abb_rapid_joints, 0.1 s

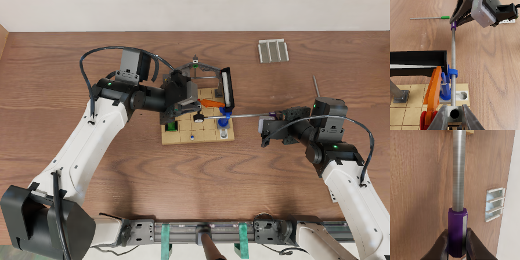R joints -1 69 40 -18 -15 -95, 334 -224 141, 68 22 -70, 71 4 70, 13. L joints -17 92 75 -43 55 57, 322 26 230, 7 -86 -50, -100 -7 -2, 12. Camera 62 32 784, 33 -1 -94, 0 -100 0
T_ROB_R: MoveAbsJ [-0.7,68.5,39.9,-17.8,-15.3,-94.8], vmax, fine, tool0;
T_ROB_R: g_MoveTo 13.2;
T_ROB_L: MoveAbsJ [-16.7,92.0,74.5,-43.2,55.4,57.0], vmax, fine, tool0;
T_ROB_L: g_MoveTo 12.1;

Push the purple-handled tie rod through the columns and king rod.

T_ROB_R: MoveAbsJ [0.3,68.9,40.2,-17.1,-15.0,-94.4], vmax, fine, tool0;
T_ROB_R: g_MoveTo 0.0;
T_ROB_L: MoveAbsJ [-16.4,92.5,75.5,-43.0,55.9,57.2], vmax, fine, tool0;
T_ROB_L: g_MoveTo 0.0;
